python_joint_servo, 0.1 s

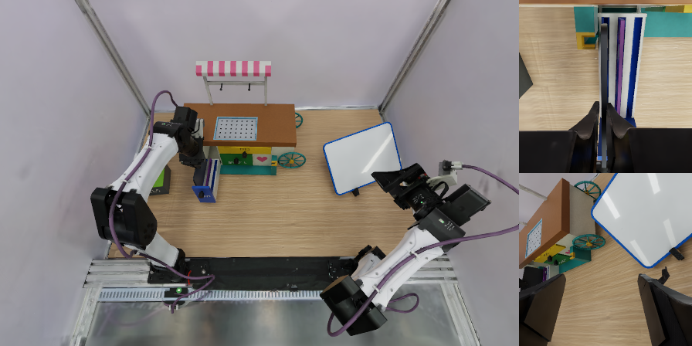R joints -55 40 47 -47 -60 14, 208 -340 253, 93 18 -32, -11 -69 -71, 80. L joints -10 94 83 -57 -4 -7, 344 248 151, 37 -1 -93, -4 -100 0, 5. Camera -116 13 863, 51 2 -86, -1 -100 -2
right.servo_j([-0.954, 0.697, 0.824, -0.817, -1.048, 0.236])
right.gripper.move(0.080)
left.servo_j([-0.177, 1.642, 1.444, -0.993, -0.063, -0.126])
left.gripper.move(0.005)

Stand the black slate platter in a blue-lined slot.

right.gripper.move(0.081)
left.servo_j([-0.177, 1.639, 1.441, -0.977, -0.065, -0.127])
left.gripper.move(0.000)
